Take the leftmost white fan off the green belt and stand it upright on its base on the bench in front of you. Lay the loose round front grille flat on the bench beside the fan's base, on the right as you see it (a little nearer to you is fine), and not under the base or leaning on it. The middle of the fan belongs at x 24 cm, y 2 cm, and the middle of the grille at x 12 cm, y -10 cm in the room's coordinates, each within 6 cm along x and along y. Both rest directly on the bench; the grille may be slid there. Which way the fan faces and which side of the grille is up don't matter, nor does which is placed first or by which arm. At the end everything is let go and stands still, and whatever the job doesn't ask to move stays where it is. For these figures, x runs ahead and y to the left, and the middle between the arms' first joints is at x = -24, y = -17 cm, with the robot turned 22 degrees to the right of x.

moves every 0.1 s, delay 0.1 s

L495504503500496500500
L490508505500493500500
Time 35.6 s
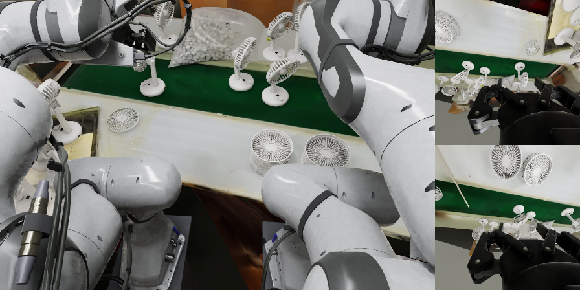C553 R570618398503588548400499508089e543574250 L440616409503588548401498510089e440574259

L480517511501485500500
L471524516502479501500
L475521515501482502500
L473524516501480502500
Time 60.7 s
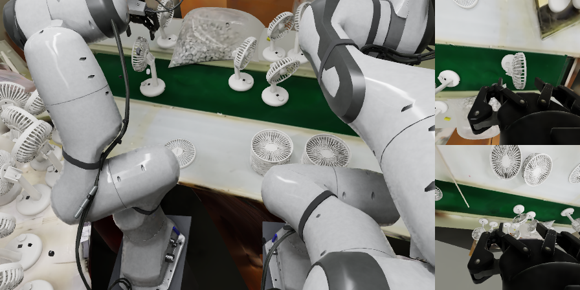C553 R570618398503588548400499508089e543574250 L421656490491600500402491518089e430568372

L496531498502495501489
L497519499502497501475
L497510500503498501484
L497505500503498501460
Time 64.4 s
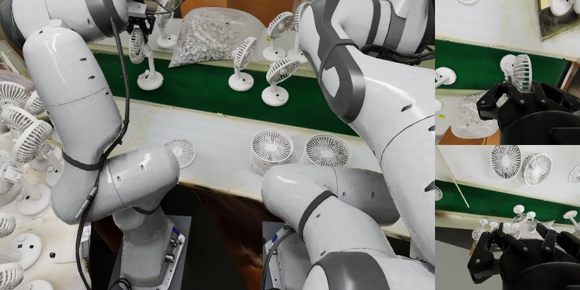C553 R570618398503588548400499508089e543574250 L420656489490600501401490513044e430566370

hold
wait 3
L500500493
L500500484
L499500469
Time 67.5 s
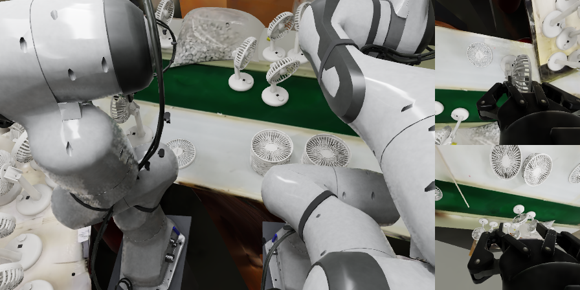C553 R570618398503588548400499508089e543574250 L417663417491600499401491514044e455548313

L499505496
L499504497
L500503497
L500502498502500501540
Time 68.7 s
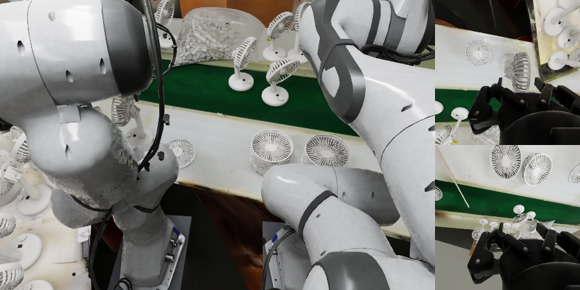C553 R570618398503588548400499508089e543574250 L417663417491600502401491514089e455548312

L506451493
L507442493
L508441494
L507454494
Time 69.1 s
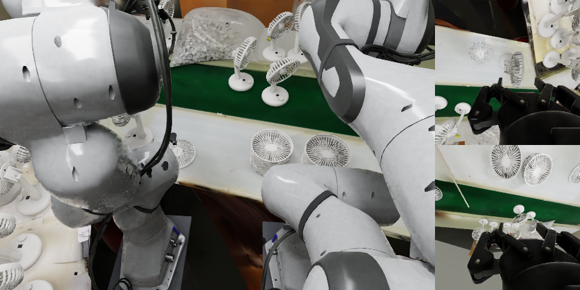C553 R570618398503588548400499508089e543574250 L417650417489599503402489513089e457549306

L506468494
L505484495498500498500
L504494495497500498500
L504499496497500498500
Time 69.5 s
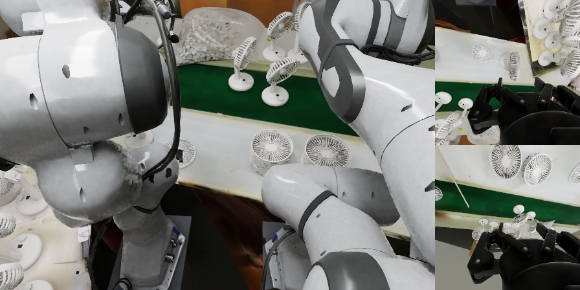C553 R570618398503588548400499508089e543574250 L418640416488599504402488513089e460551301

L504501496497500498500
L503501497498500498500
L503501497498500498500
L503500498
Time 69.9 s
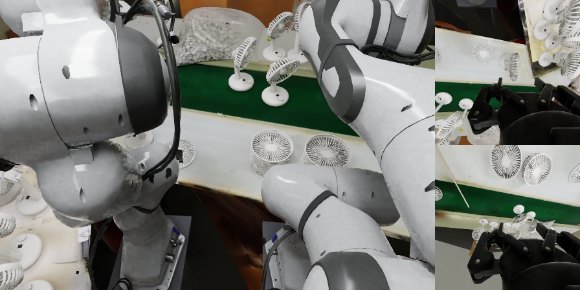C553 R570618398503588548400499508089e543574250 L419640416489599503402488513089e460551301

L502500500
hold
hold
hold
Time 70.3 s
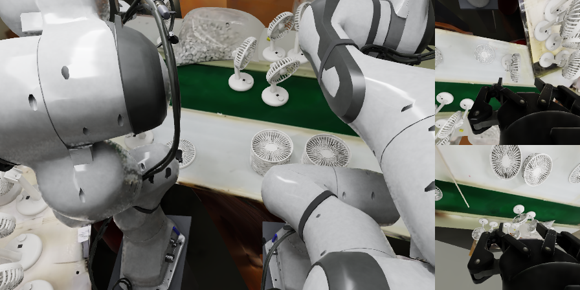C553 R570618398503588548400499508089e543574250 L419640415490599502401490513089e459551301

hold
hold
hold
hold
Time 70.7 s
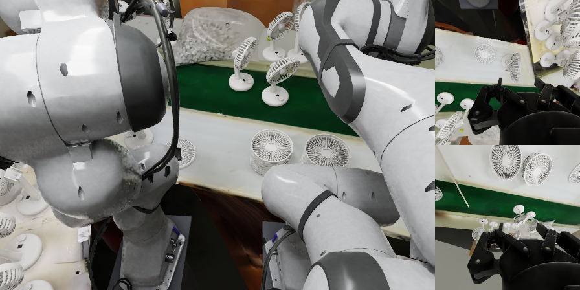C553 R570618398503588548400499508089e543574250 L419640415490600501401490513089e459550301

hold
hold
hold
hold
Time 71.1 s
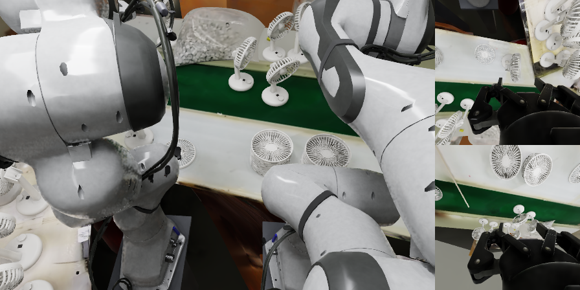C553 R570618398503588548400499508089e543574250 L419640415490600501401490513089e459550301

hold
hold
hold
hold
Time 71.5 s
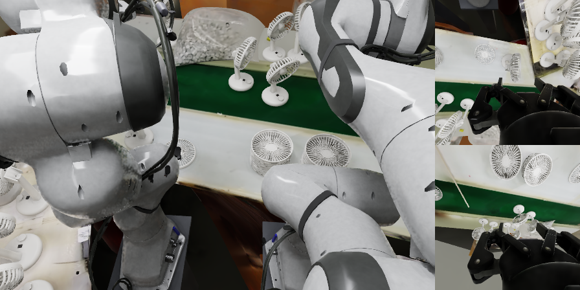C553 R570618398503588548400499508089e543574250 L419640415490600501401490513089e459550301

hold
hold
hold
hold
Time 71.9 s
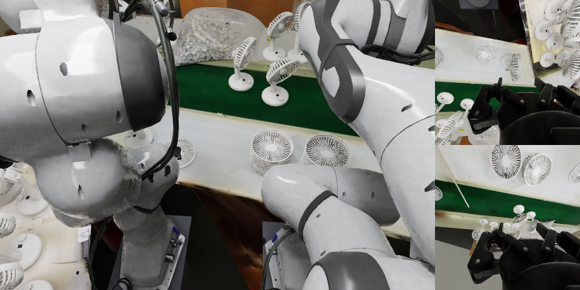C553 R570618398503588548400499508089e543574250 L419640415490600501401490513089e459550301

done
